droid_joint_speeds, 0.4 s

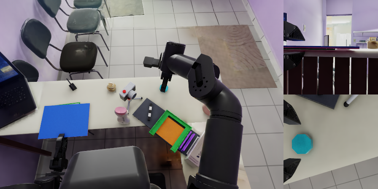R joints 73 -163 -40 -62 -67 37 47, 569 -222 53, 0 0 -100, 95 -31 0, 72. L joints 8 68 -67 -114 -11 44 75, 299 340 9, 100 3 0, 0 0 -100, 24. Camera 81 -72 919, 45 -2 -89, -4 -100 0

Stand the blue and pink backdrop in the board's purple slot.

[0.00, 0.00, 0.00, 0.00, 0.00, 0.00, 0.00, 0.30, -0.03, -0.01, 0.03, 0.02, -0.02, -0.01, -0.07, 0.80]
